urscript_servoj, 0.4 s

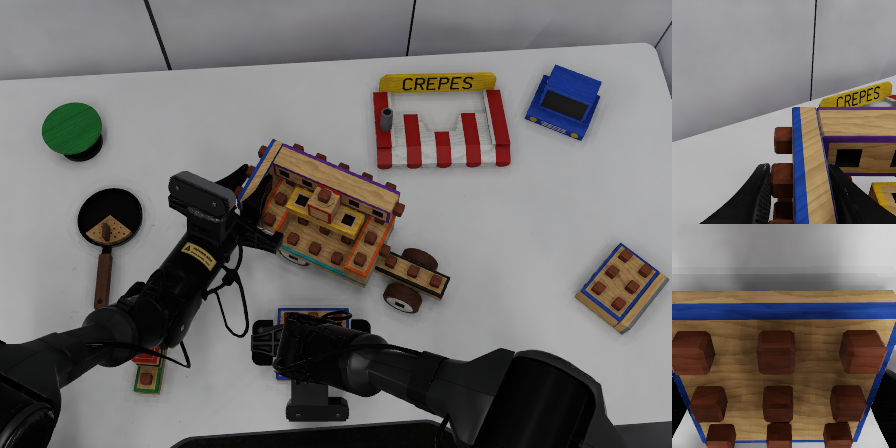R joints 57 118 -71 -22 41 -103, 256 3 26, 27 -1 -96, 6 100 1, 95. L joints -30 108 -47 -2 -43 2, 433 64 156, 85 -46 -25, -48 -88 0, 27. Camera 24 -13 940, 40 -2 -92, -6 -100 0
servoj([1.0028, 2.0595, -1.2350, -0.3915, 0.7215, -1.7995]) # right
rq_move(11) # right
servoj([-0.5240, 1.8764, -0.8209, -0.0321, -0.7451, 0.0416]) # left
rq_move(187) # left

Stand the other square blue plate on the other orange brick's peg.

servoj([0.9861, 1.7935, -1.0518, -0.4552, 0.5787, -1.6624]) # right
rq_move(116) # right
rq_move(255) # left
